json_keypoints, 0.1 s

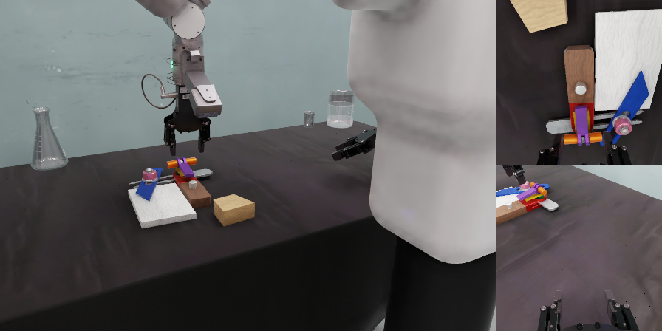R 397 -151 71, 62 62 -47, 70 -71 0, 54. L 503 166 93, 17 -1 -98, 9 100 1, 54. Camera -321 454 366, 83 -44 -34, -46 -89 0
{"right": {"points": [322.2, -226.2, 127.9, 370.9, -125.0, 71.6, 423.4, -177.8, 71.2]}, "left": {"points": [482.0, 166.6, 211.6, 505.9, 202.7, 93.7, 499.5, 129.4, 93.0]}}

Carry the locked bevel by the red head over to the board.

{"right": {"points": [322.4, -226.2, 128.0, 371.0, -124.9, 71.8, 423.6, -177.9, 71.4]}, "left": {"points": [482.4, 166.2, 213.3, 506.7, 202.7, 95.4, 500.3, 127.7, 94.9]}}
